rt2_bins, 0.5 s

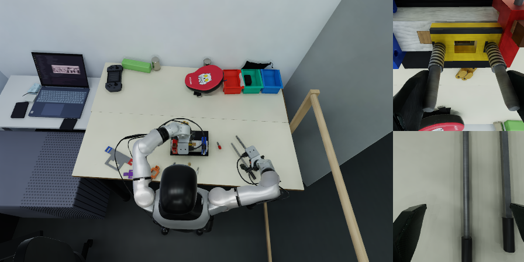R 253 -317 56, 43 23 -87, 49 -87 1, 81. L 337 14 136, 26 1 -97, -2 100 0, 70. Camera -155 -40 1126, 48 0 -88, 3 -100 2

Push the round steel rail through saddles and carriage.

0 128 128 128 128 128 128 1 128 128 128 128 128 128 165
